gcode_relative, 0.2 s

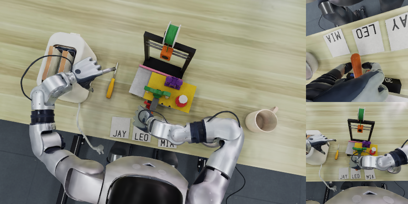R 178 30 89, -6 -28 -96, 23 93 -28, 17, tips -5 80 132, -3 111 131, -11 81 86, -26 81 86, -39 85 77. L 296 222 144, -1 -24 -97, 79 -60 14, 91, tips -8 43 135, -11 156 125, 12 82 88, 27 82 88, 40 86 80. Camera 132 14 819, 17 1 -98, 19 -98 2

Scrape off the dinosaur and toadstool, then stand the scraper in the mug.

T1 G91 G1 X3.5 Y-0.5 Z-0.2 A0.0 B0.0 C0.0 S0.0
